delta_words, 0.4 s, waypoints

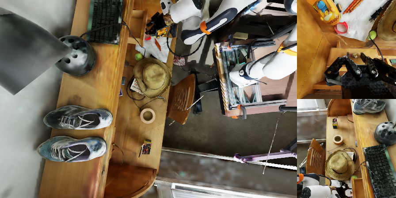R -6 750 505, -67 73 12, -16 1 -99, 46. Camera 944, 0 100 6, 100 0 0

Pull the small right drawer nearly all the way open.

R right 25 up 18 near 8 cw 1
